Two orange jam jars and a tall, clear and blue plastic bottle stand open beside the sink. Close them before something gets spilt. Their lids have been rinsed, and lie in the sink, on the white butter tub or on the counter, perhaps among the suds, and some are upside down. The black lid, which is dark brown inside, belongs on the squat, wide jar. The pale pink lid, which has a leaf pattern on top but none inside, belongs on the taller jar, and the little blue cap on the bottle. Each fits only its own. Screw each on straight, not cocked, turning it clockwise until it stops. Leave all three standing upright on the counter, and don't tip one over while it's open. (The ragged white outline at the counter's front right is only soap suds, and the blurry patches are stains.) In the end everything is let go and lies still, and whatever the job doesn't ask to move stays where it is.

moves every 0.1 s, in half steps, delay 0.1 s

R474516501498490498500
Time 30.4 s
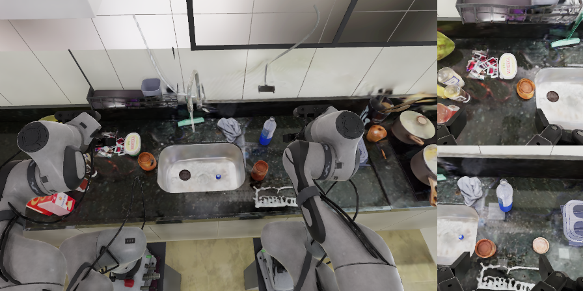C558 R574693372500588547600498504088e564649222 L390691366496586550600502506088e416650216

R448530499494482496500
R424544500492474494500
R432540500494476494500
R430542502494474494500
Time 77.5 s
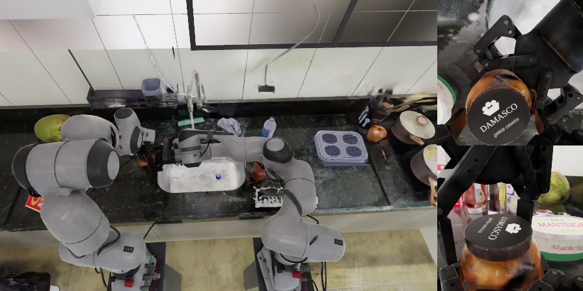C558 R401780398402520499499500600085e559720363 L406774396500600498571499429088e410628311

R500512492 L511422511504488498500
R532514496 L512406507504490496500
R562514497500502494500 L512398499502490496500
R588512495500502494500 L513400491502490496500
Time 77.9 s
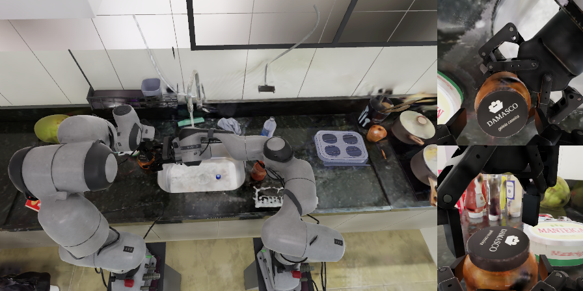C558 R401778398402518498499501600088e560718364 L406769398500600500571500429088e409627308

R585516491498502494500 L511422489500490498500
R593516487497502490500 L515434483500492494500
R593514481495502486500e574458500 L519444479500496492500
R598512475493502482500 L523448475501498490500
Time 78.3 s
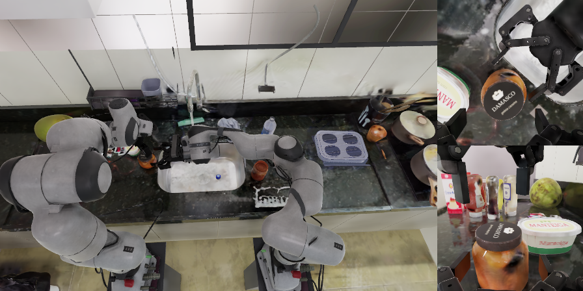C558 R412776400402518500500502600088e570716364 L407759398501600501570500429088e409624301

R577514476495500482500 L523456477501498490500
R582514473490504471500 L530456470503502484500
R586514469480510461500 L538456462503504480500
R592512465473514452500 L545456454505508476500
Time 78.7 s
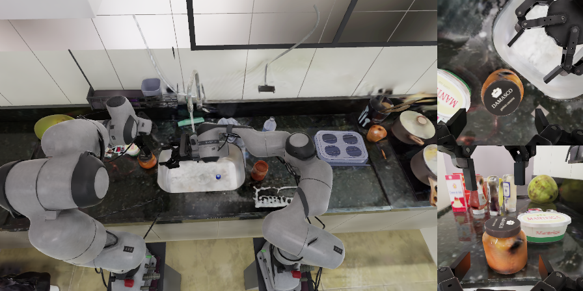C558 R424774399403523501503506600088e579709363 L408756397503600502567499426088e408623297

R596504465469516448500 L549454449505510474500
R598496469469516446500 L551454447506512472500
R602494472469516444500 L553454447506514472500
R606496474471518442500 L557456449506514470500
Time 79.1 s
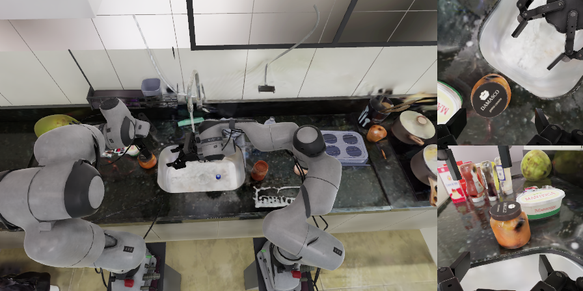C558 R437772395409542502513522597088e581688361 L412752392513599503558495419088e407622290

R608500476471518442500e415252415 L561460449508514470500
R605498480473520442500 L565464452508514468500
R605496486475522443500 L569466454508514468500
R604492496479524443500 L571470456508514468500
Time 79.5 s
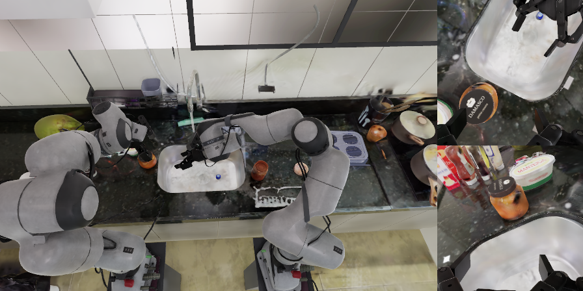C558 R448774391419559500525534591088e575664354 L417750388522597505550493414088e406621285

R602486502481526445500 L572472460510514467500
R596490497483530449500 L574478462510512467500
R591502489481532451500 L574480464510512467500
R587520483481534455500 L574484468510512468500
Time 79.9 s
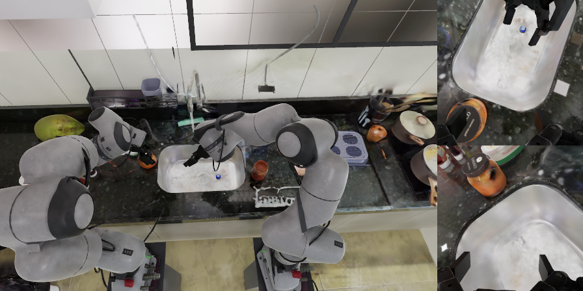C558 R462773393436576502545536582088e560643339 L423749384534594506539492408088e405621281

R583534483480534457500 L574486472510510468500
R577544484482536459500 L573488476512510469500
R573552484482538461500 L571490478512508469500
R567556486484538463500 L571492480512508469500
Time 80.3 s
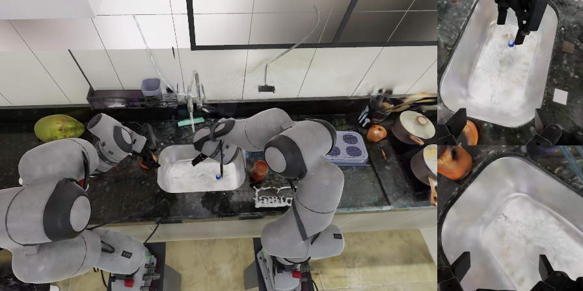C558 R475776393453588504566532568088e551636329 L431750381545589507529492405088e404621280

R563560486484538463500 L569494484512508471500
R561562487486538463500 L569498486510506470500
R561564489486538463500 L567500488510506472500
R559568489486538465500 L567502488510506472500
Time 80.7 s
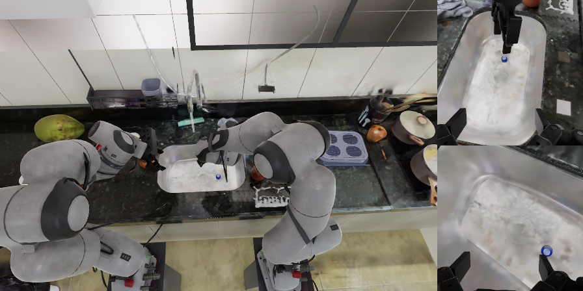C558 R486783393470595504584524549088e544635326 L438751379555583509521496402088e403621281

R559574491486538465500 L567504488508508472500
R552590495490534467500 L565502490508508472500
R546606501492530469500 L561500491505506474500
R532610504493524474500 L554496495503504476500
